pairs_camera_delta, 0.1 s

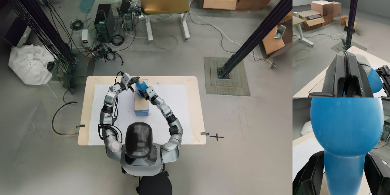R -26 -57 1019, -68 -58 45, 72 -63 28, 44. L -51 -120 933, 79 -48 37, 59 76 -28, 0. Camera 1191, 2 -37 -93

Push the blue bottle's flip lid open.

R: grip=-44 | L: position x=+10 y=+7 z=-11 rotation rx=-0.5 ry=+1.2 rz=+0.9
